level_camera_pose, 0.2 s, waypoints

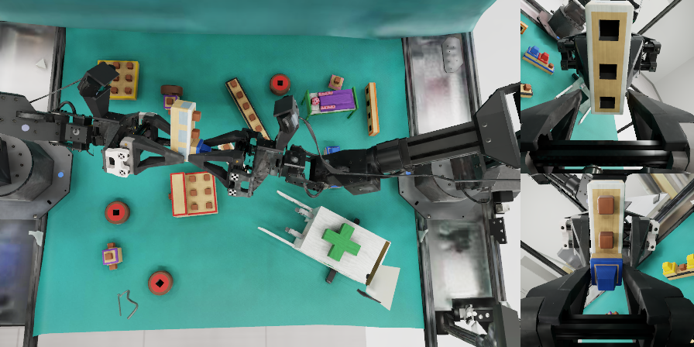R -74 586 143, -99 0 17, 12 71 69, 30. L -109 591 149, 99 2 -17, -10 -73 -68, 47. Camera 826, 5 98 18, 100 -5 0
R482646286401500517512571569030 L473648287599502483490427432047

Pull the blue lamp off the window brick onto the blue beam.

R482646286401500517512571569000 L474646287599501483489428431048
